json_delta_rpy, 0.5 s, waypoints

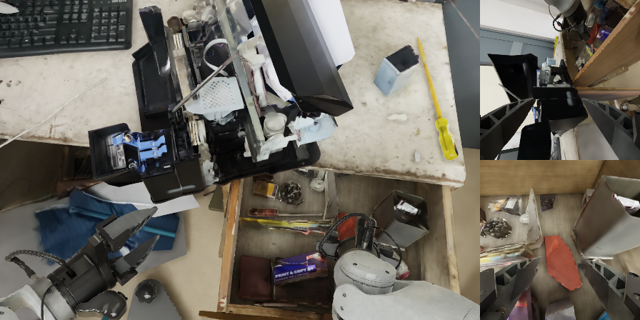R 357 -235 -111, 56 -14 -82, -17 -98 5, 69. L 287 127 93, 76 -60 -24, -24 9 -97, 78. Camera 98 -35 783, 42 5 -91, 12 -99 0

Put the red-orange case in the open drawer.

{"right": {"position": {"x": 1.4, "y": -3.4, "z": 46.7}, "rotation": {"roll": 0.0, "pitch": -0.4, "yaw": -0.2}, "grip": 0.89}, "left": {"position": {"x": 0.0, "y": -0.1, "z": 0.0}}}
